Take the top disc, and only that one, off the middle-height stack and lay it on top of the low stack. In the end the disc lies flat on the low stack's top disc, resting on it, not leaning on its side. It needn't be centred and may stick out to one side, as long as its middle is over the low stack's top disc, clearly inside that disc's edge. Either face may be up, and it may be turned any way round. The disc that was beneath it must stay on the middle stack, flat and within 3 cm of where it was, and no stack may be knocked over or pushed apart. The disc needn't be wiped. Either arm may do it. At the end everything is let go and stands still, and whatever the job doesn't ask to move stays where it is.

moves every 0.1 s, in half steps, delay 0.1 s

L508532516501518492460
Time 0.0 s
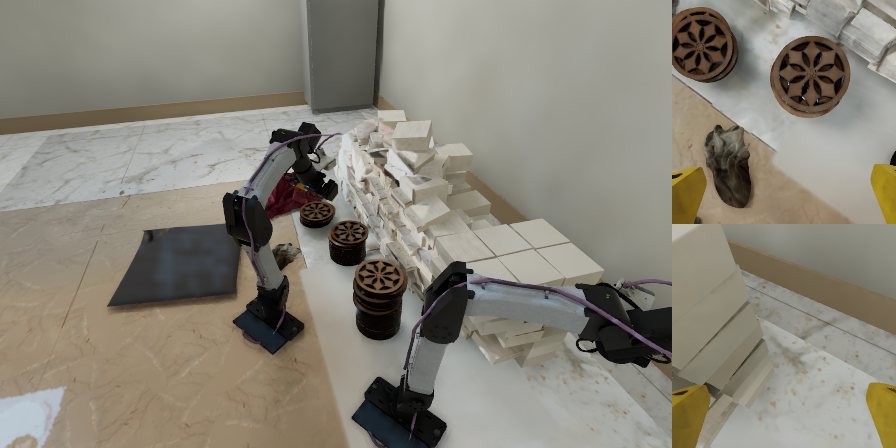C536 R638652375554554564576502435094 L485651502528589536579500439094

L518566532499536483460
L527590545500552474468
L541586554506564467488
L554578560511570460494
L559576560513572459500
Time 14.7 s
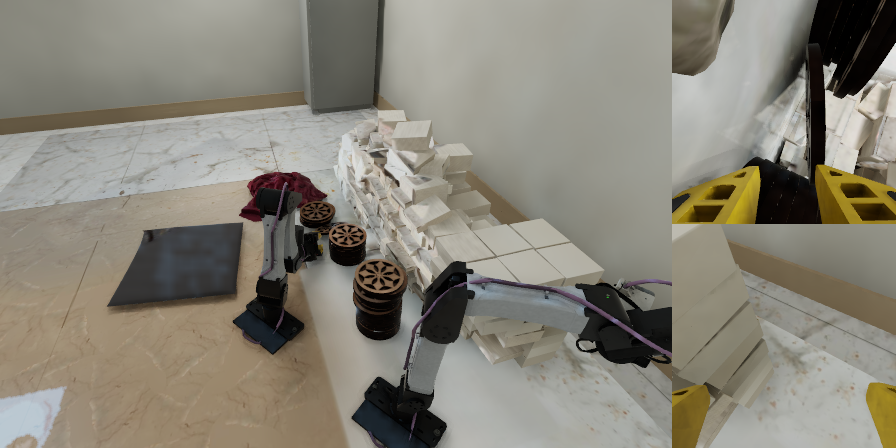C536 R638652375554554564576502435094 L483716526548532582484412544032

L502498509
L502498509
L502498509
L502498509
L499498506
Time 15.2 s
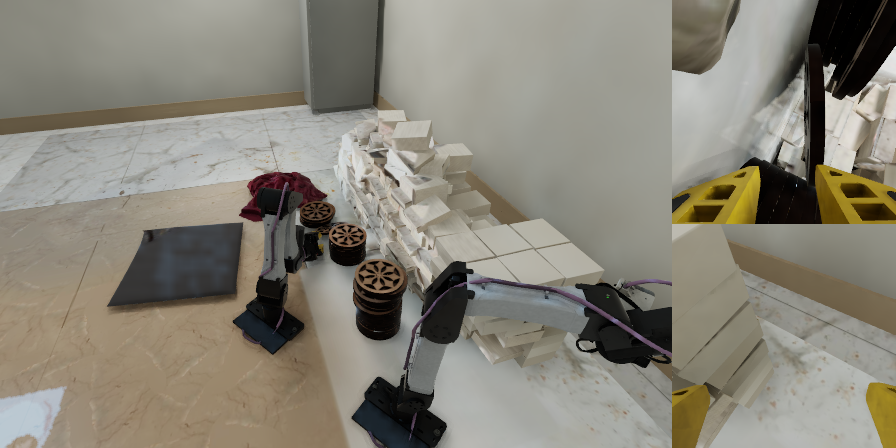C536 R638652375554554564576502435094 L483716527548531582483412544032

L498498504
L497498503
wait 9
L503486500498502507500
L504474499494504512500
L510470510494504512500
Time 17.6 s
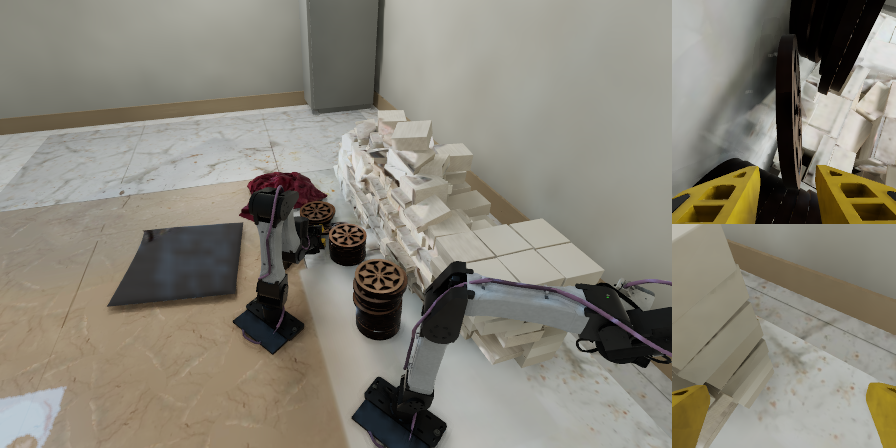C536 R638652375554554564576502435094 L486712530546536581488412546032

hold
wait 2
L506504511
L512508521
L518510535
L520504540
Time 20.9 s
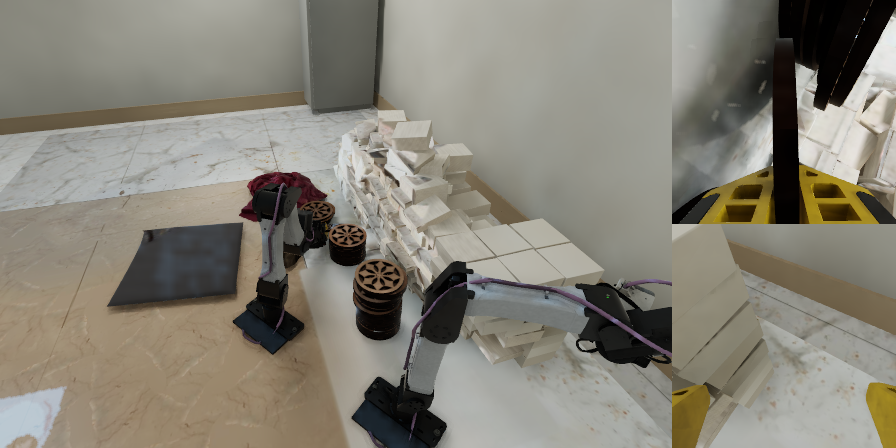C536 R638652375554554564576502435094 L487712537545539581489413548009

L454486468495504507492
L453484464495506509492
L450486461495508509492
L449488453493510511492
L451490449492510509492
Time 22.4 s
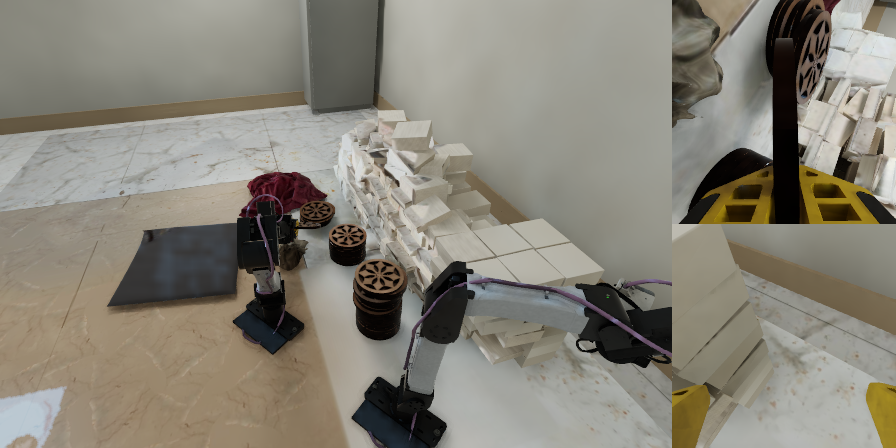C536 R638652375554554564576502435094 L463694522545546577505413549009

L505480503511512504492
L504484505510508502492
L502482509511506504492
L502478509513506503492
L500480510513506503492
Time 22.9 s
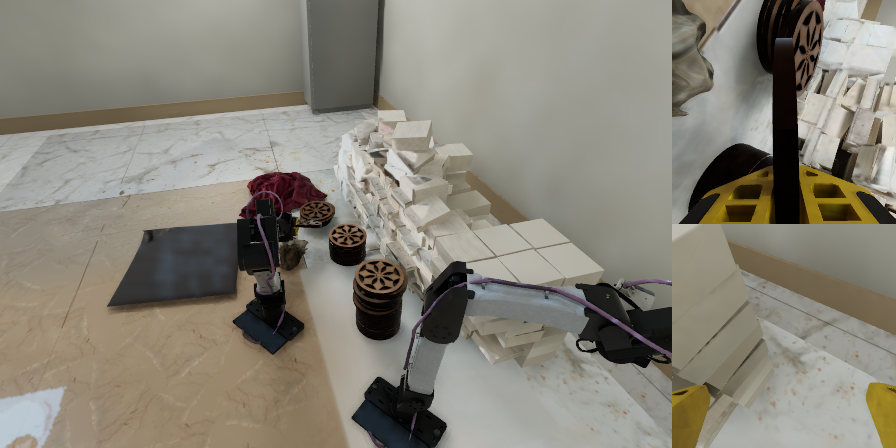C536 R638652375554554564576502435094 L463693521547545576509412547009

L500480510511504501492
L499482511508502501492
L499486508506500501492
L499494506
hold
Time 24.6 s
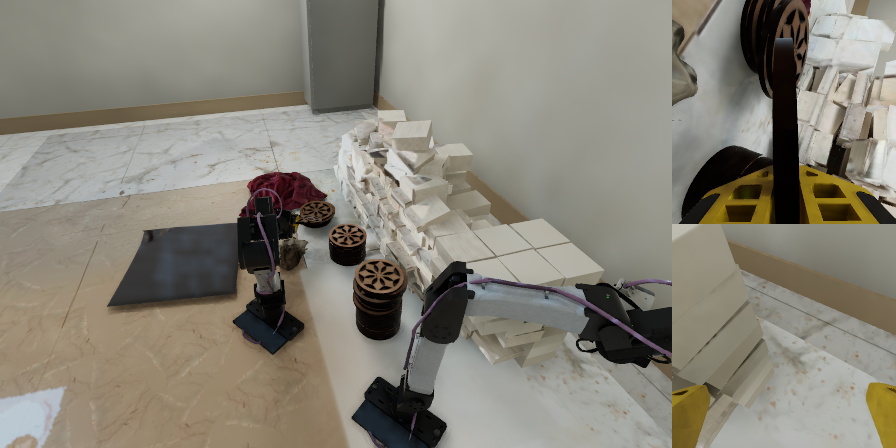C536 R638652375554554564576502435094 L463692523549543576510411544009

L499484578513534503492
L506476606519548505492
L512478619522558505492
L519484609522558505492
L522496585517556505492
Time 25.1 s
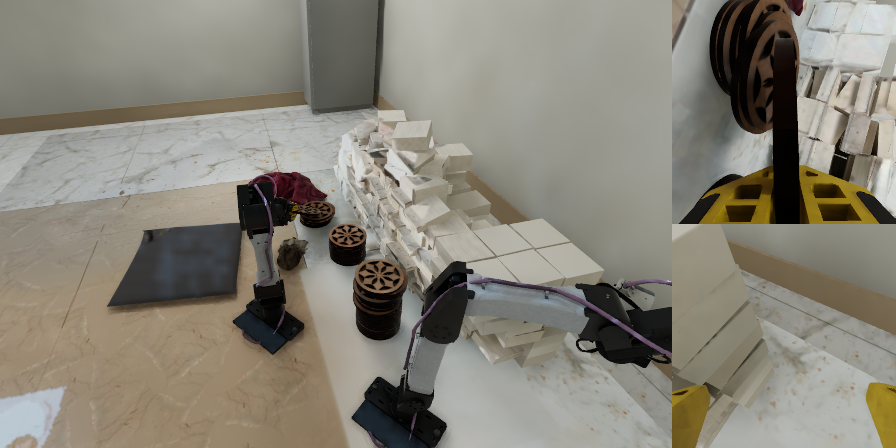C536 R638652375554554564576502435094 L461692544561542567520410538009

L528516560510552502492
L530534550506550501492
L526548523502538499492
L525556493497526497492
L519554472496516495514
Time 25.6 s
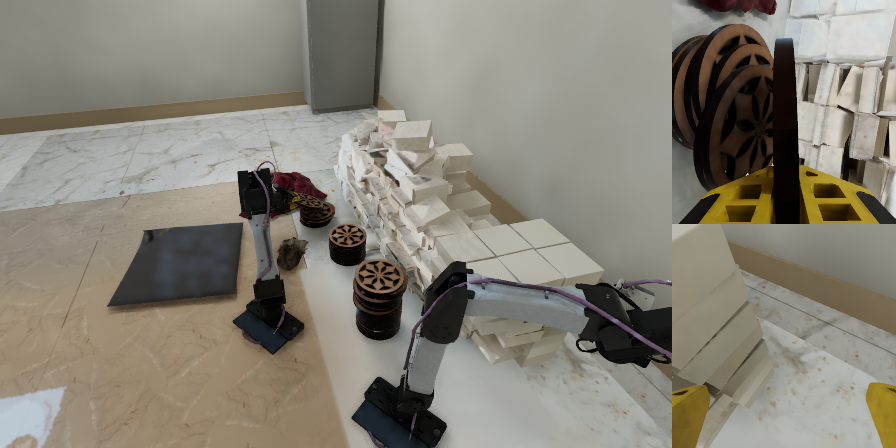C536 R638652375554554564576502435094 L462695561574541554532409525009

L512552470498512494500
L509560472497512493506
L507570477495510494495
L504566479496508495504
L505560481496506495506
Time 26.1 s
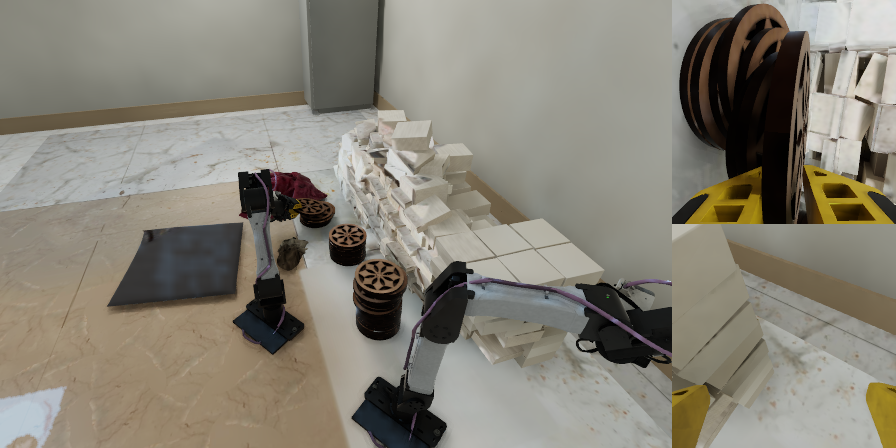C536 R638652375554554564576502435094 L463704559576540550533409523018

L506538482498506494518
L507520484498506494515
L484510467498506494515
L457510450496504495507
L444496440493504495500
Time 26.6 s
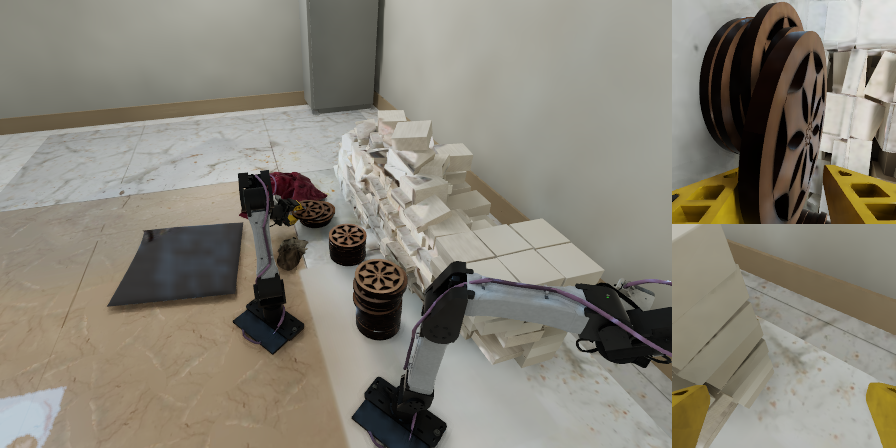C536 R638652375554554564576502435094 L461707559577539551533408521042

L449480434491504495500
L476438442492508493500
L496402454497510493500
L508400468499510493500
L510418471497510493500
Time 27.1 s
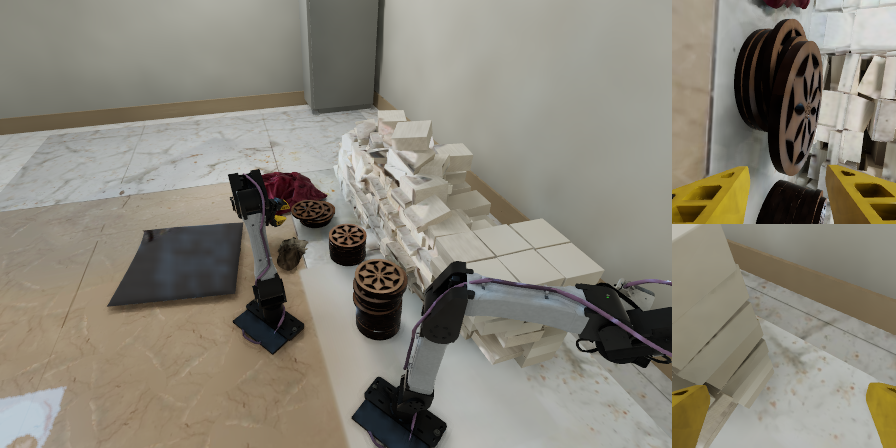C536 R638652375554554564576502435094 L450700553575541552534409523043

L512458470492508491500
L510486471488506489500
L511496473490504490500
L511494478492504491500
L509494480494504492500
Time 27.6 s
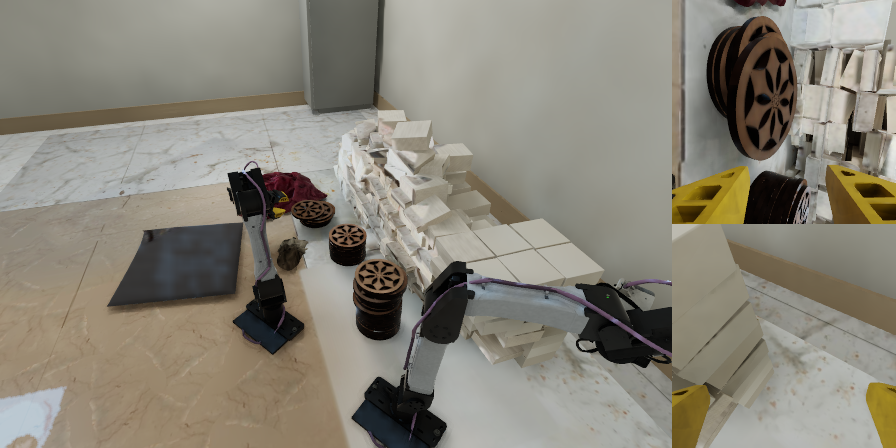C536 R638652375554554564576502435094 L450693552576541550534409522043

L509492480494504492500
L509492482495504494500
L506492488
L503492495
L502496499
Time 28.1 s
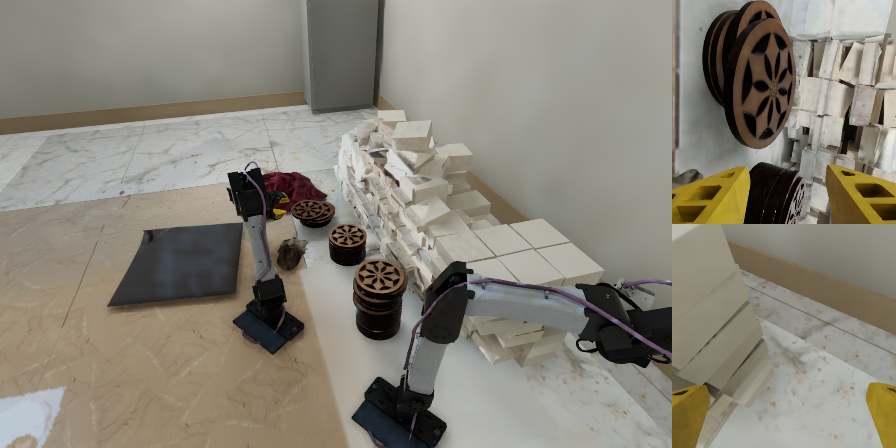C536 R638652375554554564576502435094 L452693550579540548532408524043

hold
hold
hold
L494498464506512526540
L486498426512526552540
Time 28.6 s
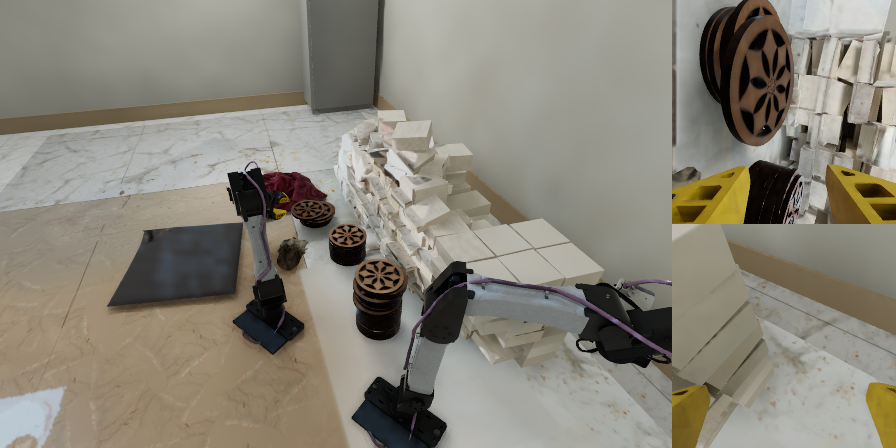C536 R638652375554554564576502435094 L452692549579540547532408524052

L487502395515536575533
L489512378515542588512
L497532366509546593506
L501556358503548596500
L503572358498548597500
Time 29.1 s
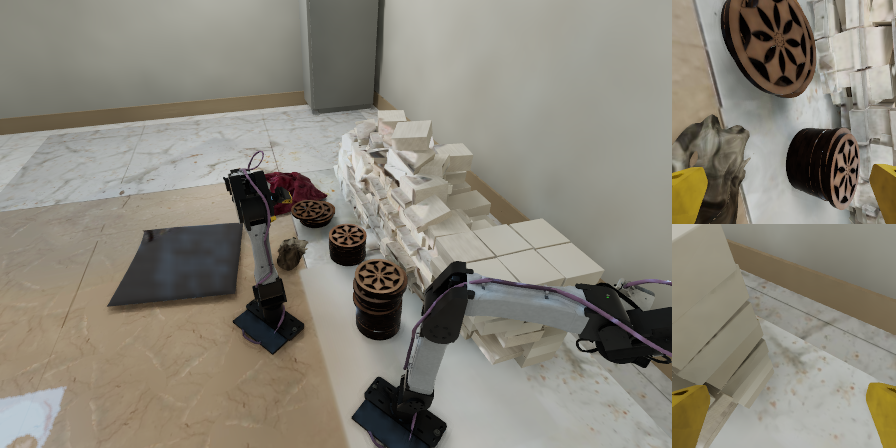C536 R638652375554554564576502435094 L451687531565564541570429500093

L501576365500546598500
L497580376501544600500
L492584385504542600500
L484580423504532584500
L475572456503522570500
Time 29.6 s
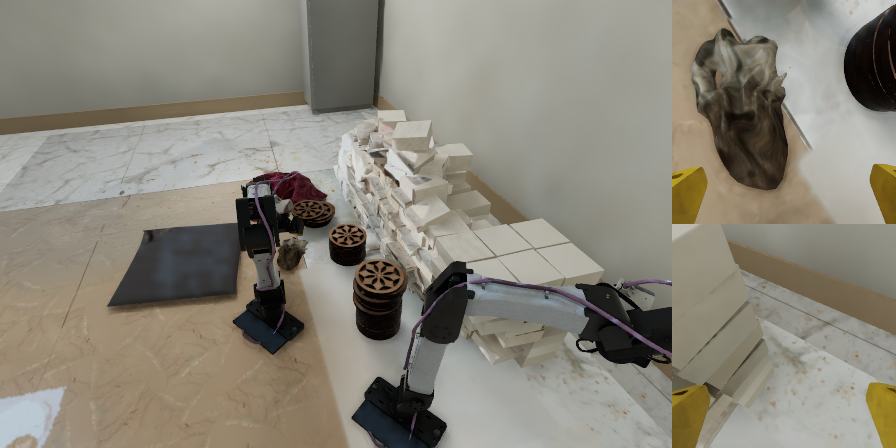C536 R638652375554554564576502435094 L457697505533589530592476470093

L467550491502508547500
L470534504502500532500
L475520507502498522500
L481516505500498516500
L484516503500498513500
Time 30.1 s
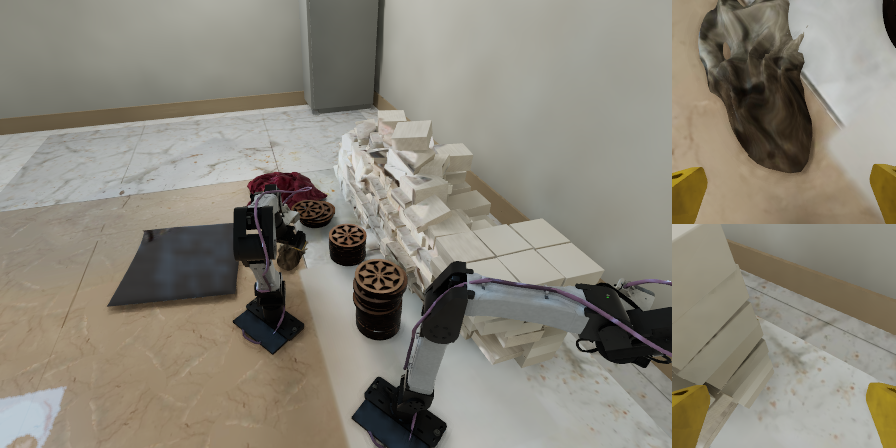C536 R638652375554554564576502435094 L455703501517594531593496463093

L487516500499498511500
L492516499498498507500
L494510499
L496506501
L498504501
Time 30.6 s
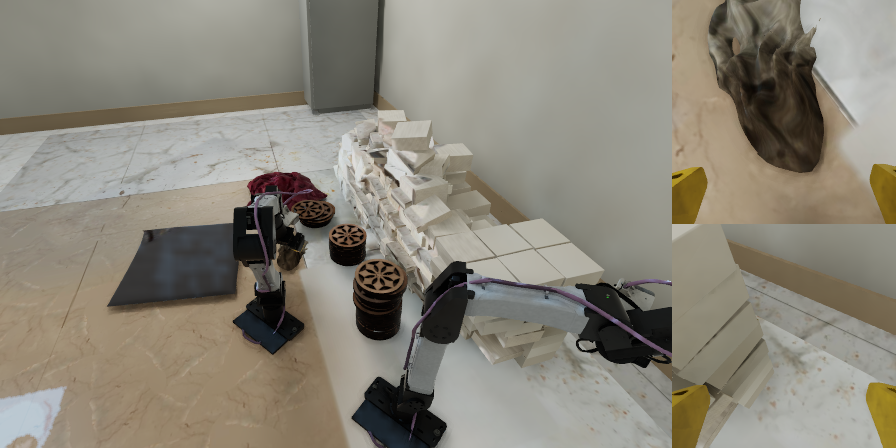C536 R638652375554554564576502435094 L453704502512594531593500463093

L500504500
hold
hold
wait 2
L504520512500494500500
L506538526500486500500
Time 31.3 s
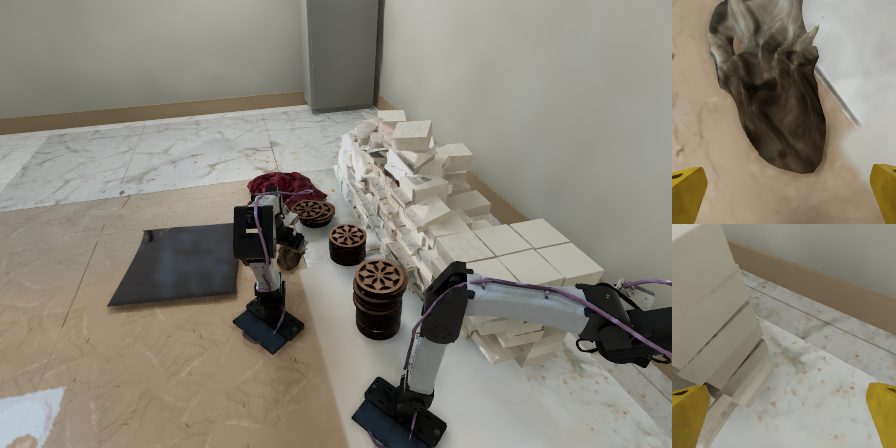C536 R638652375554554564576502435094 L453705502511595530593500463093

L505556532500480500500
L502560537503476500500
L498560535506474501500
L497558531508472501500
L496546527508478501500
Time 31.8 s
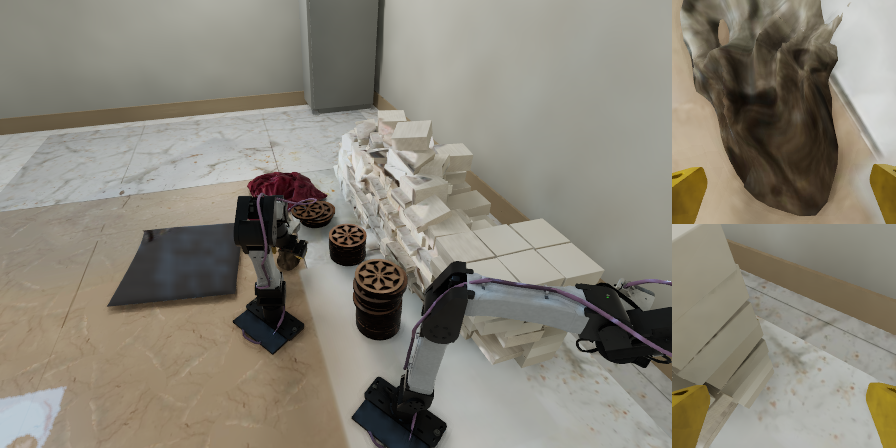C536 R638652375554554564576502435094 L454718505509596527596499473093

L498532523511486501500
L496516524511492501500
L498510520508494501500
L499504514506496501495
L498502510504496502495
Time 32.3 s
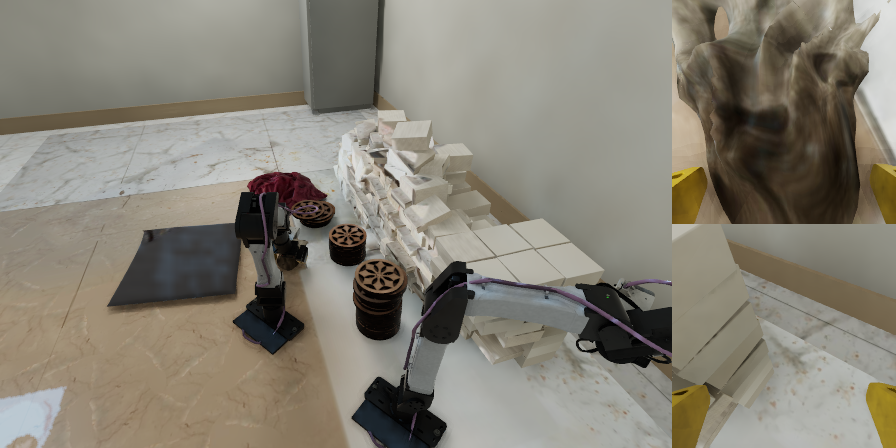C536 R638652375554554564576502435094 L454724507507595530598500479093

L498500504503498500493
L500500503501498502493
L498500501501498502493
L498500501501498502493
L498500501500498500493
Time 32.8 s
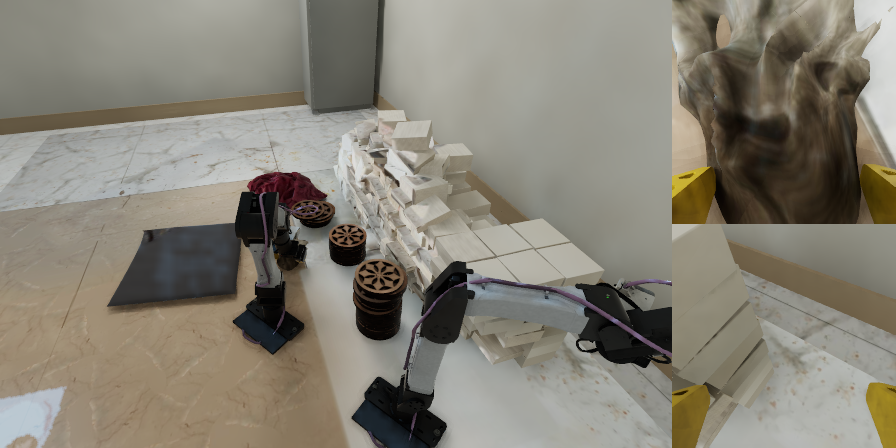C536 R638652375554554564576502435094 L454725507507595531598500479081

L498500501500498500493
L498500501500498500495
hold
hold
hold
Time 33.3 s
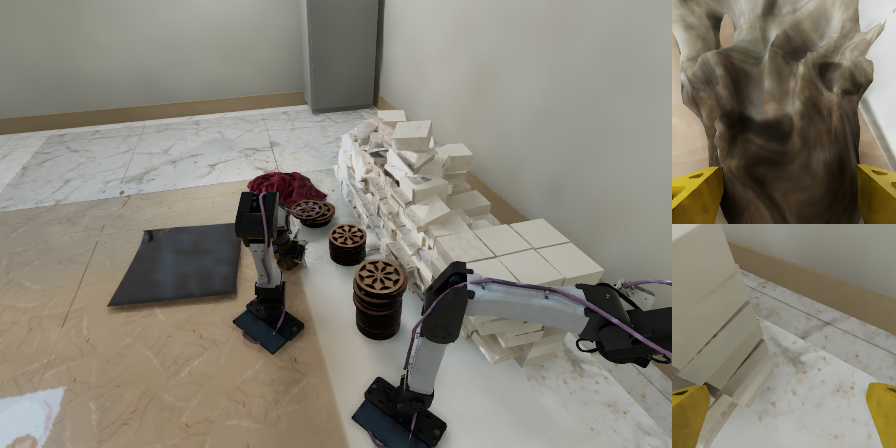C536 R638652375554554564576502435094 L454725507506595531598500480073

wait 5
L501494502502502499495
L501488504502504499495
L496488501502508499493
L490486498502512499493
L477486490502524499494
L469486484502534499500
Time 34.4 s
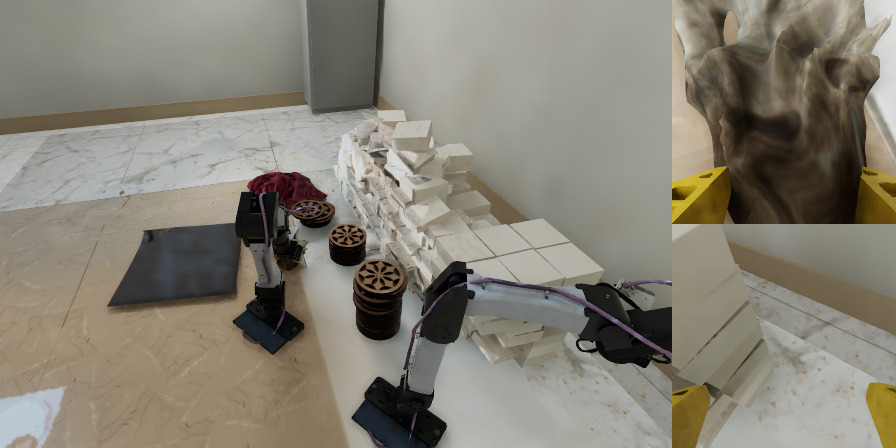C536 R638652375554554564576502435094 L453725507506595531598501479063

L463486476502544499500
L465490469500552497500
L472492469501552494500
L480490472501552494500
L498488481502540493500
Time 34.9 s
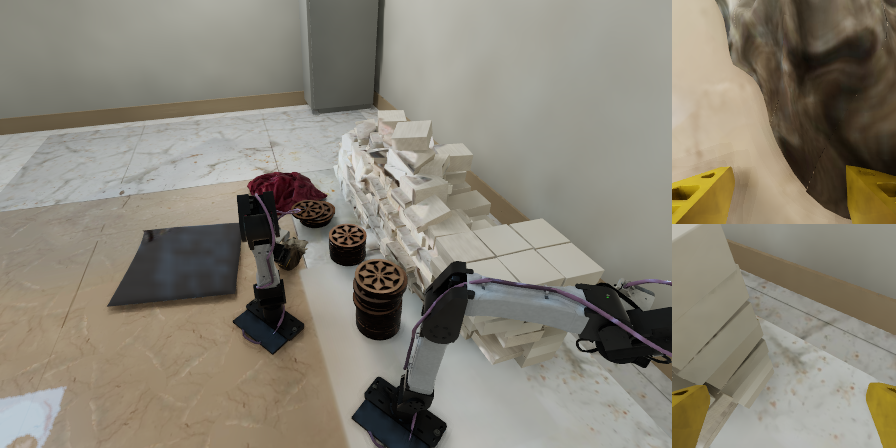C536 R638652375554554564576502435094 L442724503510595529592502461061

L509488492502530493500
L514488499502520493500
L513488503503512495500
L510488502502508493500
L508488504502506493500
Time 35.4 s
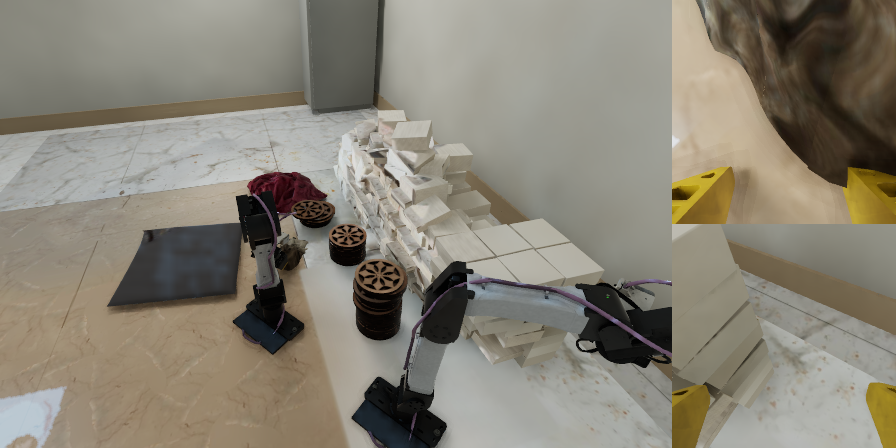C536 R638652375554554564576502435094 L442724501514595527587501450061

L508488504503506495500
L505492503
L503496500
hold
hold
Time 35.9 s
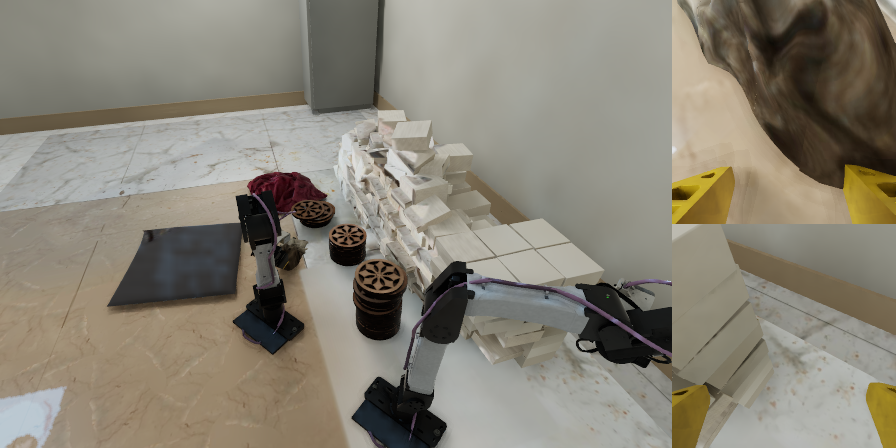C536 R638652375554554564576502435094 L443723501518595527585499447061

L498496501
L498498501
hold
hold
hold
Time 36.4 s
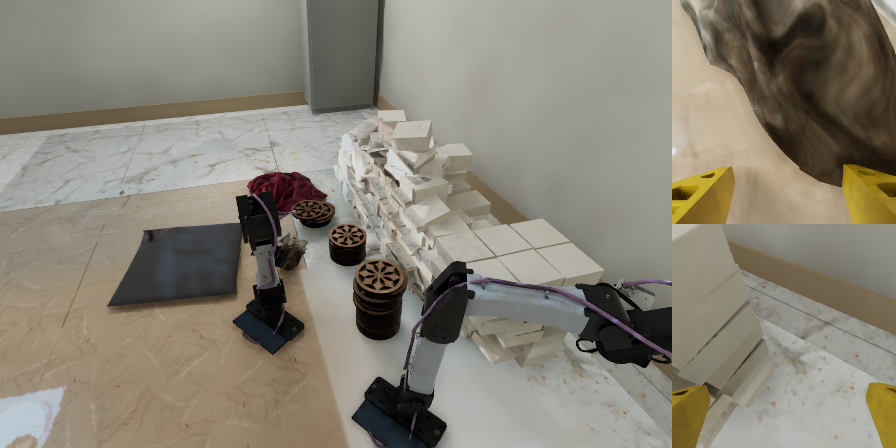C536 R638652375554554564576502435094 L443723501518594528585500447061

hold
L498482501498494501519
L501464502498490501519
L516458513498476501525
L531464519498462501515
L550488524494452499508
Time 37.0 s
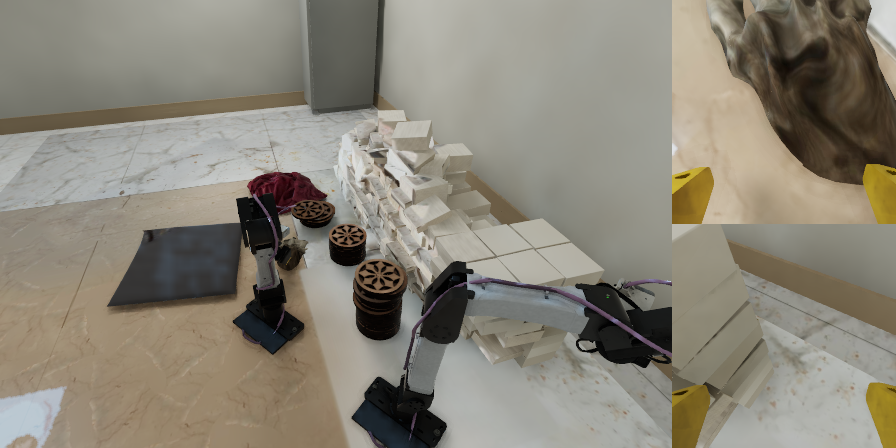C536 R638652375554554564576502435094 L444717503516594531587501451090

L555502530492442499500
L538518531494446502500
L518532535498454504500
L497542525501466504500
L491548518502476506500
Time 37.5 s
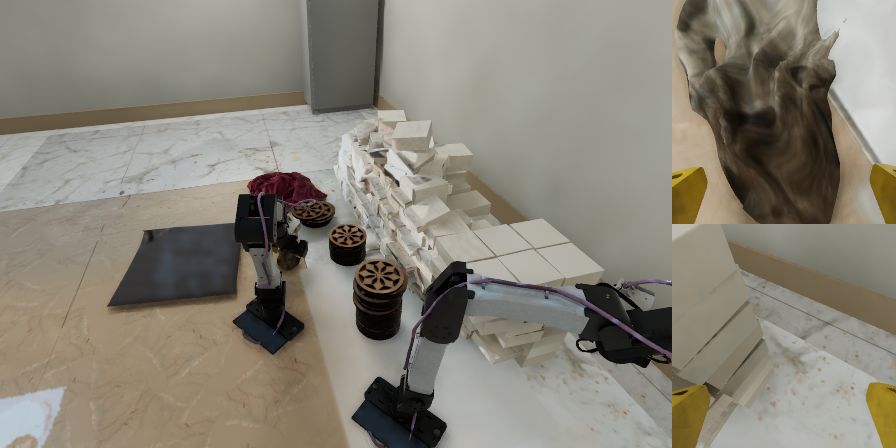C536 R638652375554554564576502435094 L455718508512595530596497471093

L491544508502486506500
L491540502502492506500
L494526502502494506495
L494520502502496506495
L494516499499496506494
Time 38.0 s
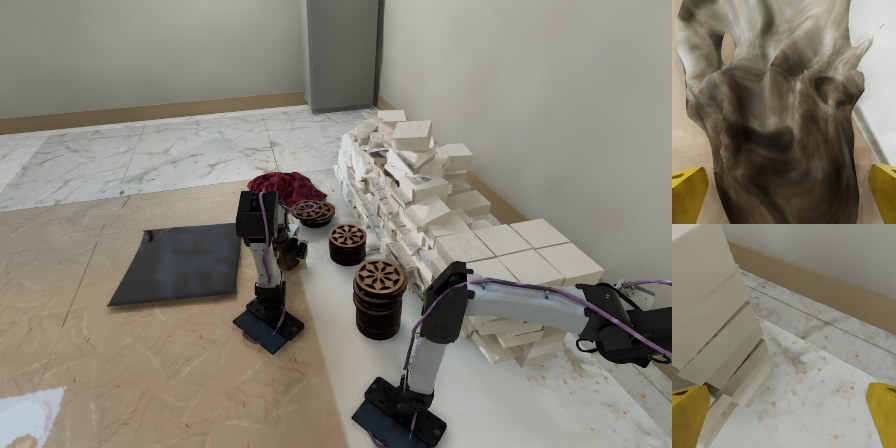C536 R638652375554554564576502435094 L454723509510594532597498478091

L495518497498496507494
L495518494497496505494
L495518494497496505494
L495516494497498505494
L496510495498498504494
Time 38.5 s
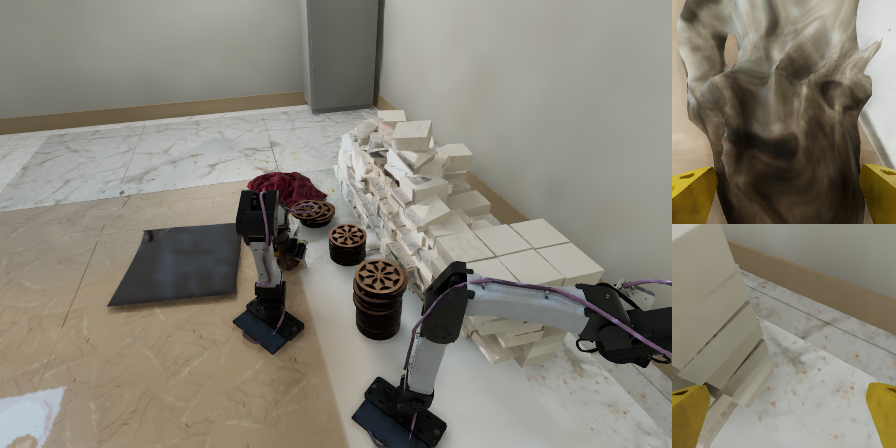C536 R638652375554554564576502435094 L454724509508594532598499479080

L499504498500500503494
L499500498500500500494
L500500500500500500494
L500500500500500500494
L500500500500500500494
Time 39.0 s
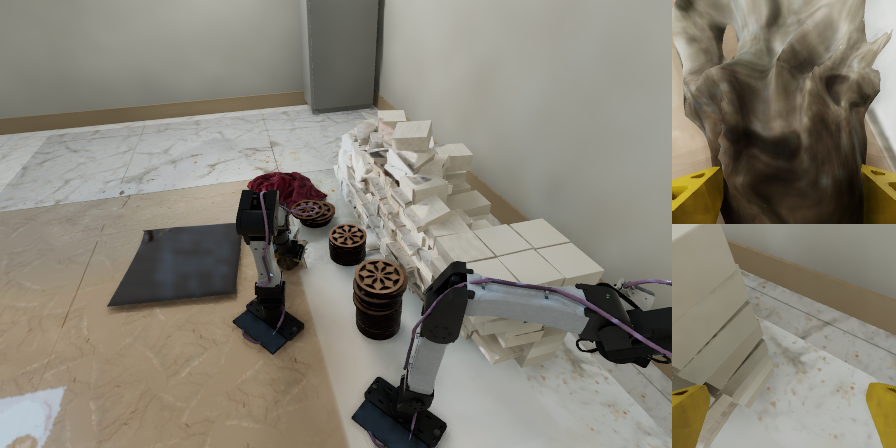C536 R638652375554554564576502435094 L454725509507595532598500479070

L500500500500500500494
L500500497500500500494
L502500499500500500494
L500500500500500500494
L500498500500500500494
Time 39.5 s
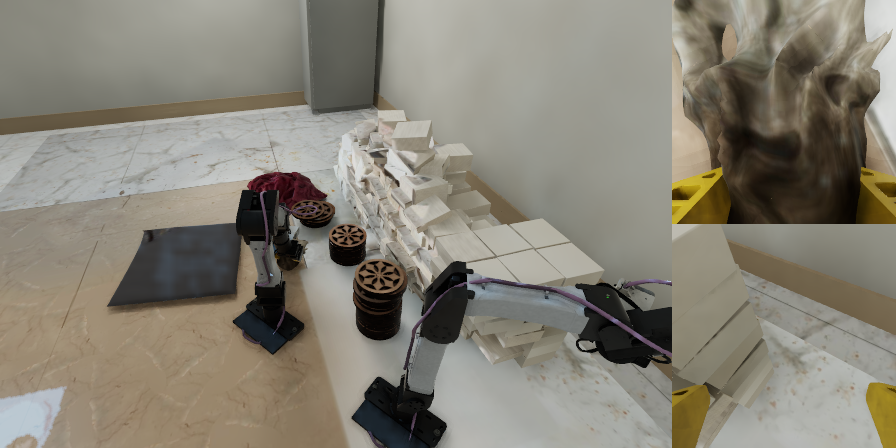C536 R638652375554554564576502435094 L454725509507595532598500479059

L500500500500500500494
L500500500500500500494
L500500500500500500494
L500498500500500500494
L500498500500500500494
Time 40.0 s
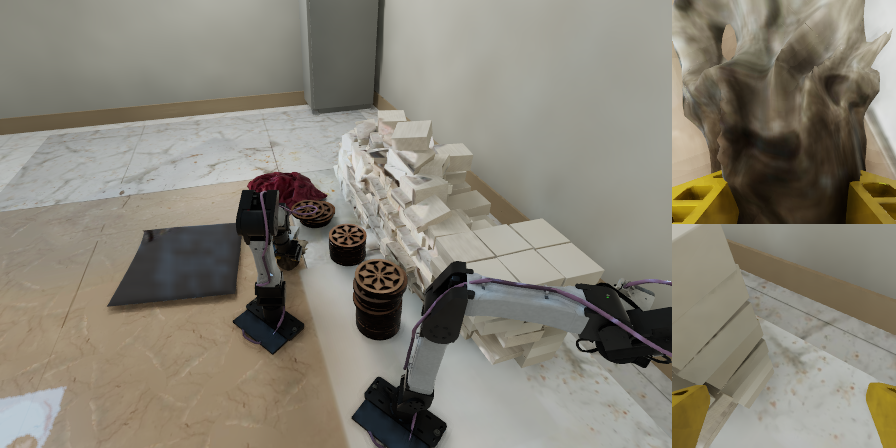C536 R638652375554554564576502435094 L454725509507595532598500479049

L500500500500500500494
L500498500500500500494
L500500500500500500494
L500498500500500500494
L500500500500500500494
